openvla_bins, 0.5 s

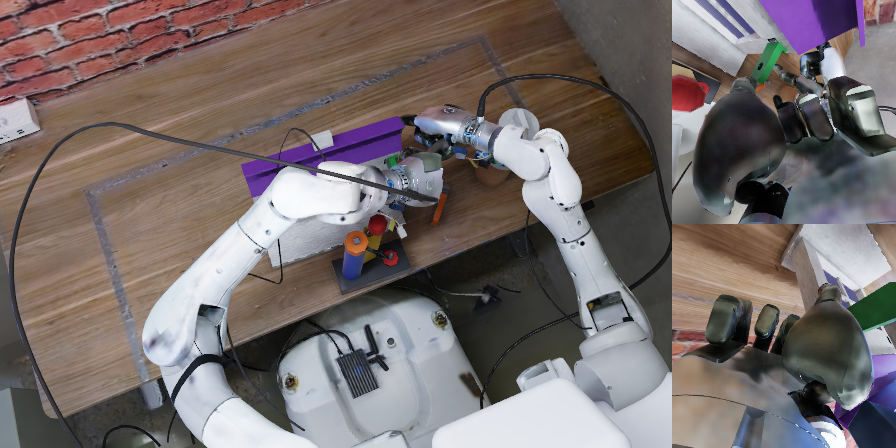R 147 -147 1268, -66 44 61, 33 90 -28, 60, tips 37 -127 243, 38 -199 244, 32 -140 150, 53 -143 142, 67 -149 120. L 133 -70 1163, -12 -6 99, 95 -30 10, 35, tips -9 144 239, -8 191 237, 4 149 142, 22 153 132, 41 163 118. Camera 1357, 0 -30 -95

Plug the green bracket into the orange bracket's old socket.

116 137 139 128 128 128 168 128 128 128 128 128 128 128 128 128 128 128 128 128 128 128 126 127 144 130 127 125 92 128 128 128 128 128 128 128 128 128 128 128 128 128 128 128
